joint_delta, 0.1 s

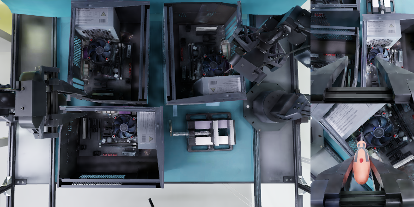R joints -39 -19 20 4 92 -92, 144 -268 245, -9 1 -100, 60 80 -5, 21. L joints 1 -42 25 -1 60 0, 2 186 353, 0 -71 -71, -100 -1 1, 41. Camera -19 14 830, 5 -2 -100, -1 -100 2

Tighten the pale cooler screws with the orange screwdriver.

R500499500506502497479 L500500500500500500501
